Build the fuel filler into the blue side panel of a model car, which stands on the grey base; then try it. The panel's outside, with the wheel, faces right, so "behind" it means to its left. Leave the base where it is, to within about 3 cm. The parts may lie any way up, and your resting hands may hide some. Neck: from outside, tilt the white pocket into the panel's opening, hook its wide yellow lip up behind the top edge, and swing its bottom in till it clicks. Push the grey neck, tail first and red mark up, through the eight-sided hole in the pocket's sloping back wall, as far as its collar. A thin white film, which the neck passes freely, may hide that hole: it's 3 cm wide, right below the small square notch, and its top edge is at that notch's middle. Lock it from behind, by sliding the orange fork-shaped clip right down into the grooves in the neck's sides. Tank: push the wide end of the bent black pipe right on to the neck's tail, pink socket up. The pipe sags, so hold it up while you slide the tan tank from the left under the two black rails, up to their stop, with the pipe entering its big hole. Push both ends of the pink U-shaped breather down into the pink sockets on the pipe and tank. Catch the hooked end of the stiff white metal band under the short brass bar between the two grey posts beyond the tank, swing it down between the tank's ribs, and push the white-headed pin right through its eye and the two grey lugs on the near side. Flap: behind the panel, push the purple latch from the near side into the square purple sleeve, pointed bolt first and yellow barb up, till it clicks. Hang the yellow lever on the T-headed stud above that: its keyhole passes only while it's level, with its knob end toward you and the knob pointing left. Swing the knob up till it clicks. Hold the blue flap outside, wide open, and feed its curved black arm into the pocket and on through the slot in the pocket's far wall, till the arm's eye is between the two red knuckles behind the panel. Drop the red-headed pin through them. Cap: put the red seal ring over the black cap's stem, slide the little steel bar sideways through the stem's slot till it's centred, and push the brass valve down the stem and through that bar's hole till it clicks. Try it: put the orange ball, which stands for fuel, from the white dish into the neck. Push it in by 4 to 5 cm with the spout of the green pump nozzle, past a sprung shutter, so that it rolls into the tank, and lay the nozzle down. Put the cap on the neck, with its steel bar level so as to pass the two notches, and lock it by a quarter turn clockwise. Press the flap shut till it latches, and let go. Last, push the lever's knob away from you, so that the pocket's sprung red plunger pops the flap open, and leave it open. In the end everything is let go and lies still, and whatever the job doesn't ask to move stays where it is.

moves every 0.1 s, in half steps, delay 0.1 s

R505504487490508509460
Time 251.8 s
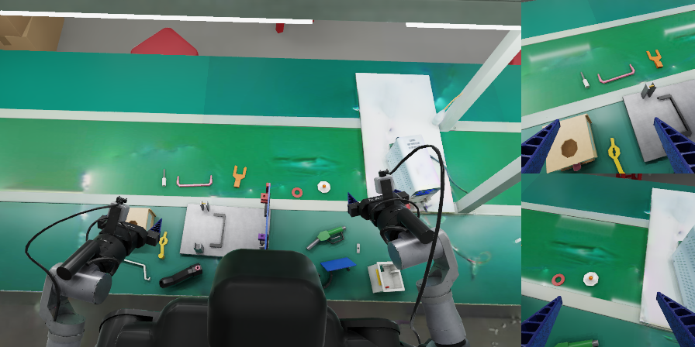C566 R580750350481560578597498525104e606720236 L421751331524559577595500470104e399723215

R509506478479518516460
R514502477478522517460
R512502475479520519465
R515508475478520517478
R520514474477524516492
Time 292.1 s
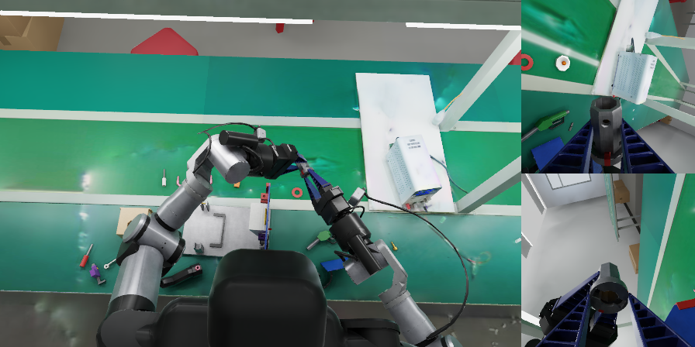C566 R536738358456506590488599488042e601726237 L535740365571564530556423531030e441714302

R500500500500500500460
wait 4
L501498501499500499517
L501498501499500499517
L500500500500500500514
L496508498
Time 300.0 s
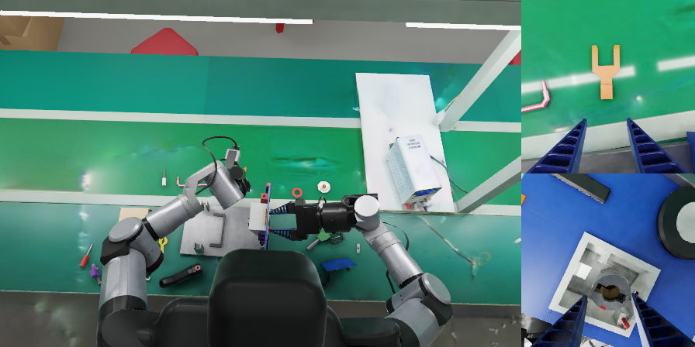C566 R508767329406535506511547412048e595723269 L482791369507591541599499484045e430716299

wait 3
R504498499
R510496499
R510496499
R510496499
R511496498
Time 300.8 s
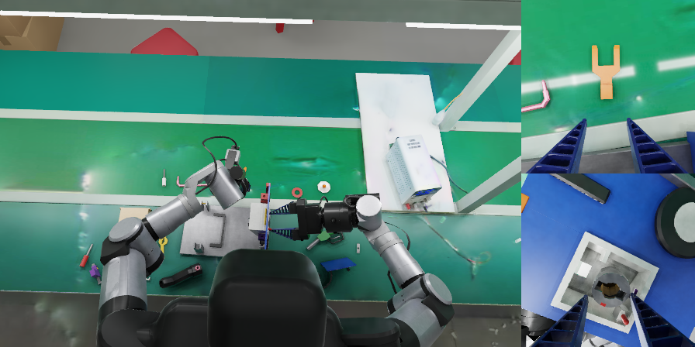C566 R510766329406535506512547412048e596723269 L482791369507591541599499484045e430716299

R510496499
R510500499
R511502498501498499500
R511502500
R507500502
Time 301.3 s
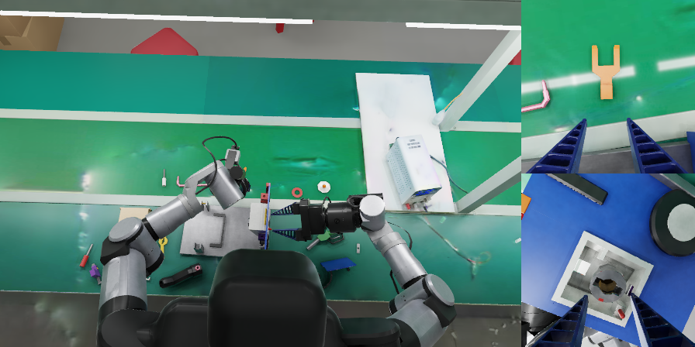C566 R512766329407535506512547413048e597722269 L482791369507591541599499484045e430716299

hold
R503500500501500499476
R501500501501500499476
R501500501500500500488
hold
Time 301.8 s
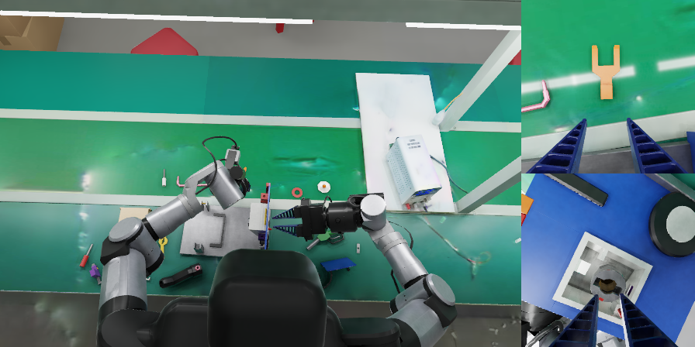C566 R513766329407536506513547413025e597722269 L482791369507591541599499484045e430716299

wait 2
R494500500
R490502501
R487504501
R487506498
R487508498
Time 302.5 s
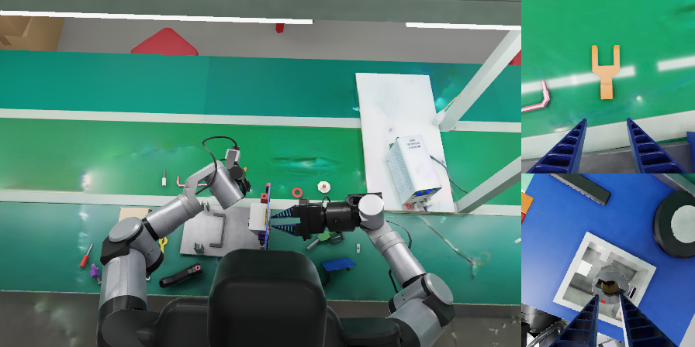C566 R511767330407535506512547413025e596723269 L482791369507591541599499484045e430716299

R487506498
R487506498
R487506498
R487506498
R487506498
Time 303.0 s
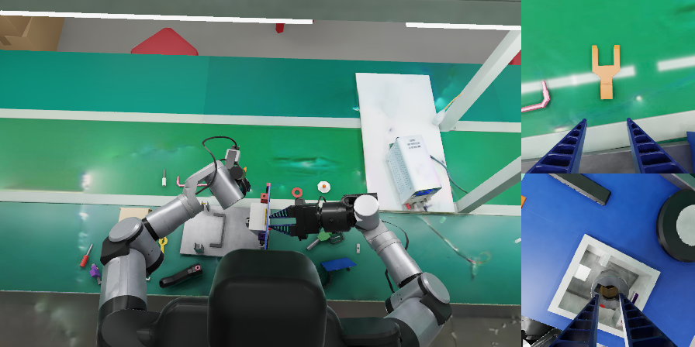C566 R508768330407535506512547413025e594724270 L482791369507591541599499484045e430716299

R487506498
R489506500
R489506500
R487506498
R487508498
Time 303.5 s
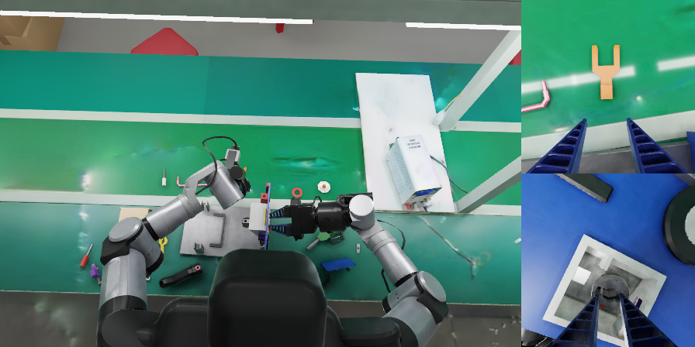C566 R505768330407535506512547413025e593724270 L482791369507591541599499484045e430716299

R487506498
R489506500
R489506500
R490504498
R500500500
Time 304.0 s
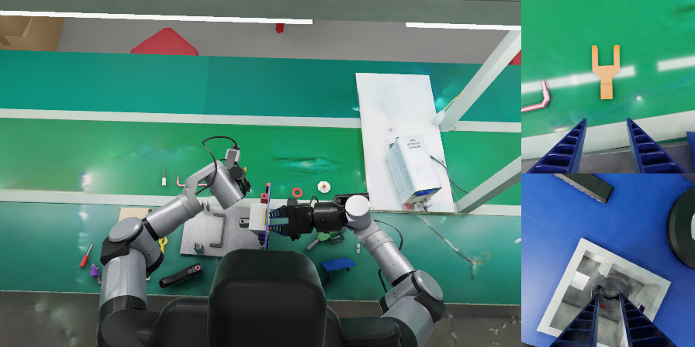C566 R503769330407535506512547413024e592725271 L482791369507591541599499484045e431717299

hold
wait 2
L501522510501500501489
L503542519501500501489
L500530511500500500493
L497524514
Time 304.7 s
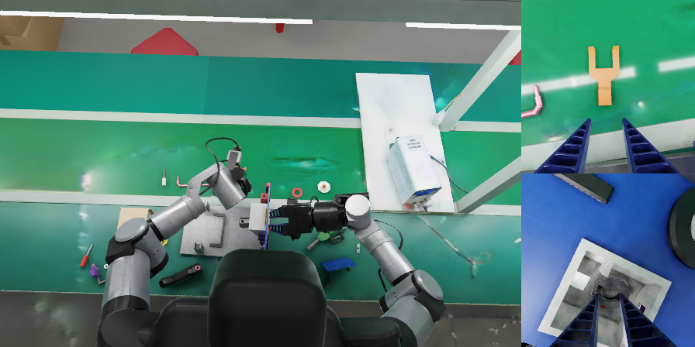C566 R503769330407536506513547413024e592725271 L483796371507591542599500483035e434718299

L501528516
L501528513
L500522511
L498518510
L500514508
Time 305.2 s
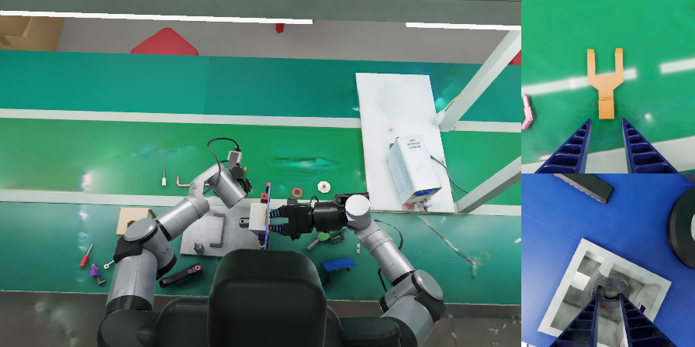C566 R503769330407536506513547413024e592725271 L483803374508591542599499483035e438718299

L501508507
L501506504
L501506504
L500508506
L501506507
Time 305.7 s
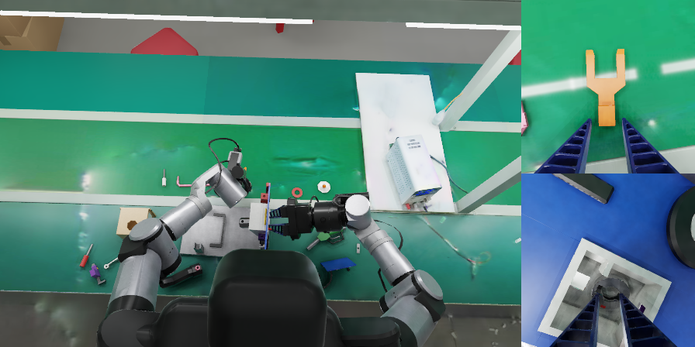C566 R503769330407536506513547413024e592725271 L483806376507591542599500483035e441718299

L503506506
L501504504
L500500503500498500465
L500498503500498500465
L501498501500500500480
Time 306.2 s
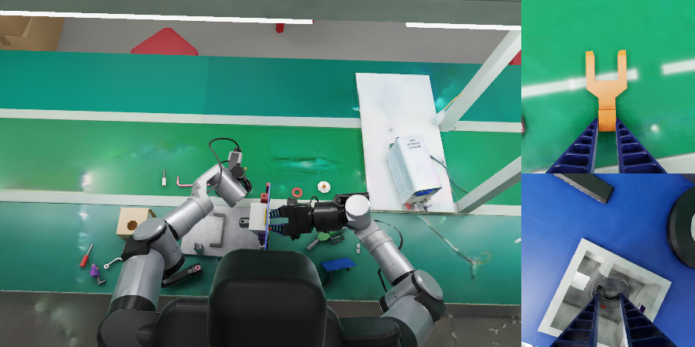C566 R503769330407536506513547413024e592725271 L483807376507591542599500484018e443718299

L500498503500500500483
L501498501500500500483
L501498501500500500483
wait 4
L499470499
L500442497499498499490
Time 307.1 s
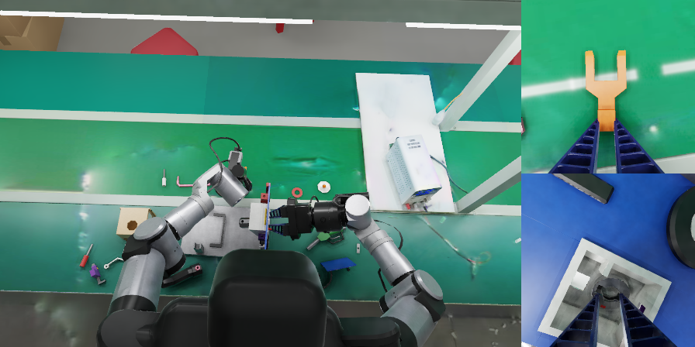C566 R503769330407536506513547413024e592725271 L483804376507591541599500484018e442717300

L505434490488492490490
L507436480479488484490
L499436482480484481490
L501438477475484479490
L501442477474484478490
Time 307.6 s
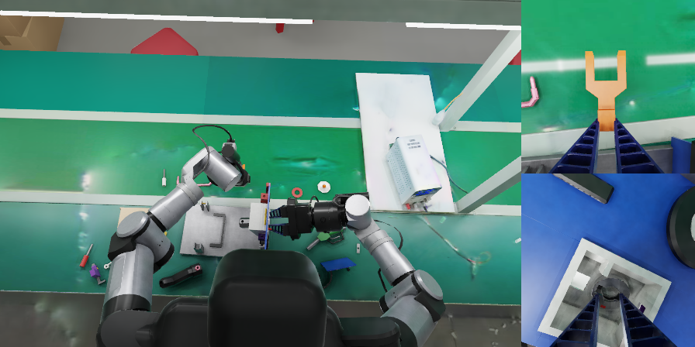C566 R503769330407536506513547413024e592725271 L484788370516595525599484497018e435712302

L501444480475482479490
L495452477474482480490
L498454477475482479490
L495460477474480480490
L500464476474482480490
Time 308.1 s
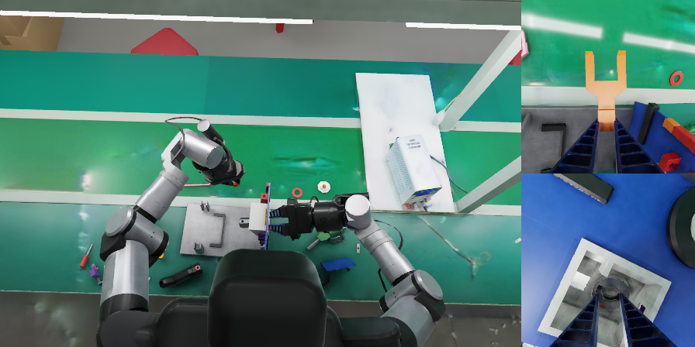C566 R503769330407536506513547413024e592725271 L484775363533594506592467519018e432708304

L498468477474482480490
L497470476473480479490
L497470476473480479490
L497472476474482480490
L497472476474482480490
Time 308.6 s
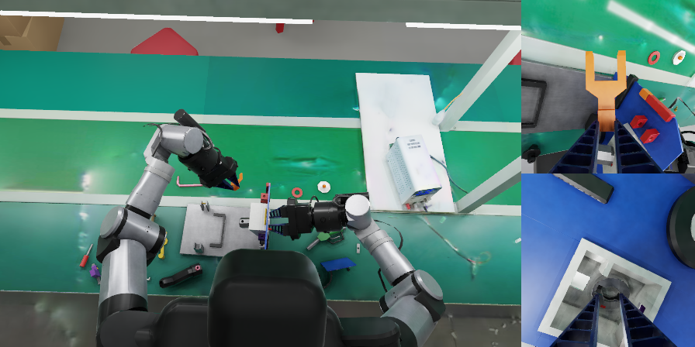C566 R503769330407536506513547413024e592725271 L485767356551585490580457542018e430706305

L497472476473482479490
L495472474473482479490
L497472473473482479490
L498472474474482480490
L498472474474482480490
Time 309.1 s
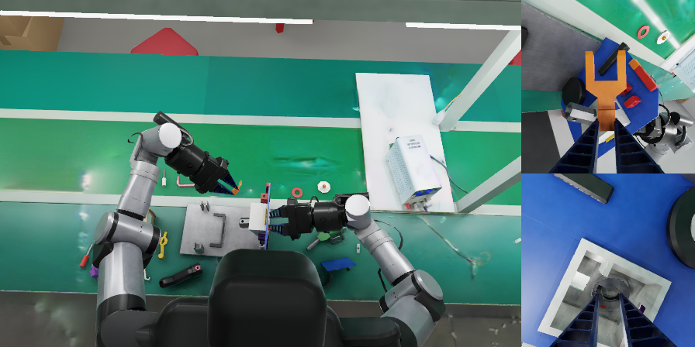C566 R503769330407536506513547413024e592725271 L486758350569570480562457565018e425708302

L498472474473482479490
L498472474473482479490e464516479
L498472474474482480490e460516474
L494480473474484483490
L498480472474484480490
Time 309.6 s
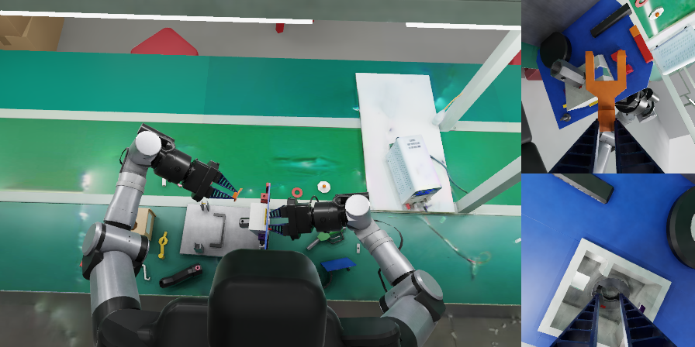C566 R503769330407536506513547413024e592725271 L486750343584549478542465584018e418714296

L498480474473482479490
L498484474473482479490
L498488474474482480490
L500492473475482479490e472530452
L500496473474482478490e475530449
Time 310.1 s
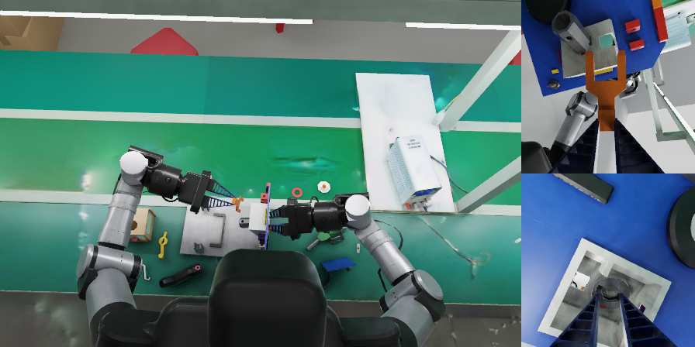C566 R503769330407536506513547413024e592725271 L486744337596525484521481596018e413723286

L498506472472484482490
L500502473474484480490
L506508483482490486490
L512518489492496494490
L513516496496496498490
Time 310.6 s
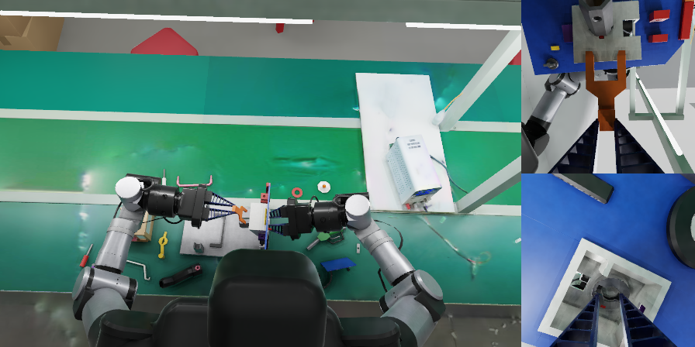C566 R503769330407536506513547413024e592725271 L488745331599509491509496599018e411730276

L510516496
L509512495499500499490
L507510496497500497490
L506510497
L506508497
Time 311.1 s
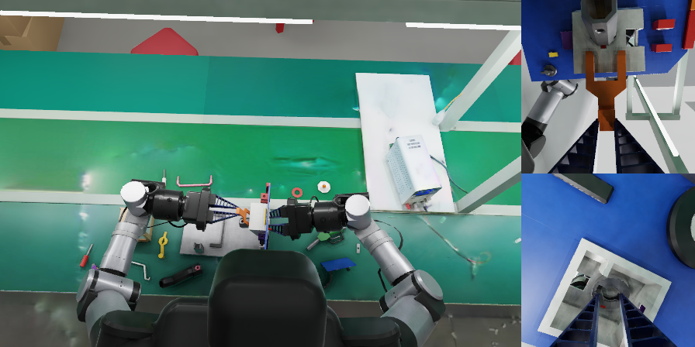C566 R503769330407536506513547413024e592725271 L490748331599508492508498600018e413731274

L507508496497498500490
L506508497
L502506496
hold
hold
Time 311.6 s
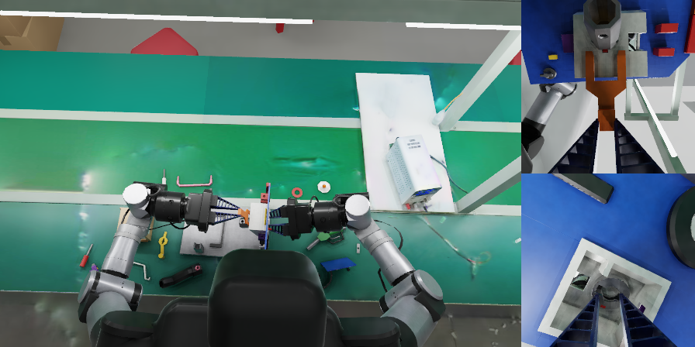C566 R503769330407536506513547413024e592725271 L491749331599507493507500600018e413732274

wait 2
L504504499
L508504500
L507502499
L506504500
L506508500
L503506500
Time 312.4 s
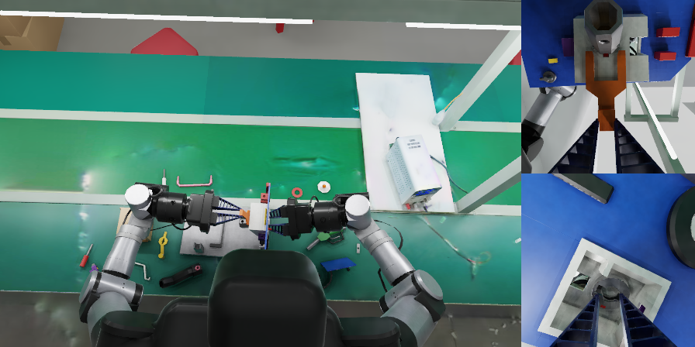C566 R503769330407536506513547413024e592725271 L492751330599508493507500600018e414732274

L503504500
L503506500
L504508499
L504508499
L504508499
